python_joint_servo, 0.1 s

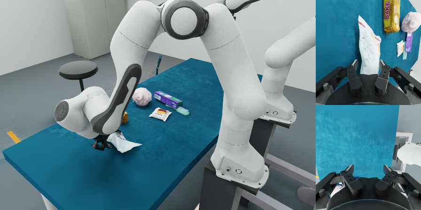R joints 0 -42 0 -154 0 111 46, 320 -250 305, -2 -1 -100, -100 0 2, 85. L joints 30 29 10 -118 -39 115 25, 440 469 54, 4 -62 -78, -8 -78 62, 60. Camera -198 980 712, 52 -68 -52, -79 -61 0
right.servo_j([0.002, -0.734, 0.004, -2.695, -0.007, 1.945, 0.795])
right.gripper.move(0.085)
left.servo_j([0.522, 0.509, 0.166, -2.061, -0.685, 2.007, 0.442])
left.gripper.move(0.060)

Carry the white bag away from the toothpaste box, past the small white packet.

left.servo_j([0.519, 0.512, 0.167, -2.062, -0.684, 2.020, 0.436])
